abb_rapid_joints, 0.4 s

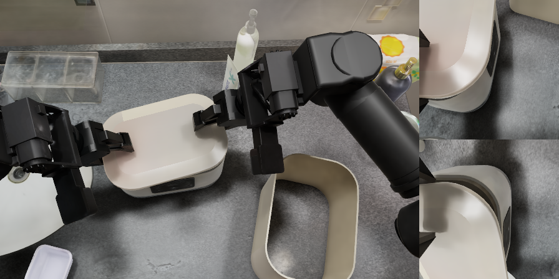R joints -60 -29 53 -80 36 -61 66, 471 -32 179, 12 45 -88, -22 88 42, 59. L joints -32 50 -30 -111 -30 -36 -79, 415 153 171, 24 -38 -89, -23 87 -43, 59. Camera 147 5 854, 39 -5 -92, -2 -100 4
T_ROB_R: MoveAbsJ [-60.4,-28.9,52.5,-79.8,36.3,-61.1,66.3], vmax, fine, tool0;
T_ROB_R: g_MoveTo 58.7;
T_ROB_L: MoveAbsJ [-31.6,49.8,-30.1,-110.8,-29.9,-36.0,-78.6], vmax, fine, tool0;
T_ROB_L: g_MoveTo 58.7;

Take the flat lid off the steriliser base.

T_ROB_R: MoveAbsJ [-41.9,-39.0,47.8,-118.2,35.8,-30.8,78.1], vmax, fine, tool0;
T_ROB_R: g_MoveTo 56.9;
T_ROB_L: MoveAbsJ [-27.5,57.1,-27.1,-116.5,-24.2,-46.3,-76.0], vmax, fine, tool0;
T_ROB_L: g_MoveTo 57.5;
